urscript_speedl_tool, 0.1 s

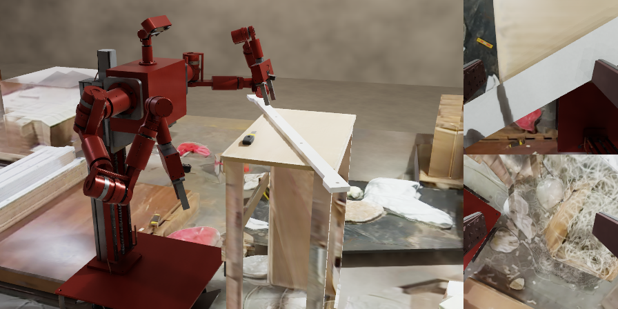R -150 660 1405, 24 97 -5, 27 -11 -96, 94. L 168 537 2172, 27 96 -10, -33 0 -94, 94. Camera 587, 0 34 94, 100 0 0

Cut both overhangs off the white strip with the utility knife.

speedl(in_tool([0.047, -0.001, -0.028, 0.19, 0.24, -0.18]), a=5) # right
rq_move(0) # right
speedl(in_tool([0.021, 0.033, 0.000, -0.04, -0.05, 0.17]), a=5) # left
rq_move(40) # left
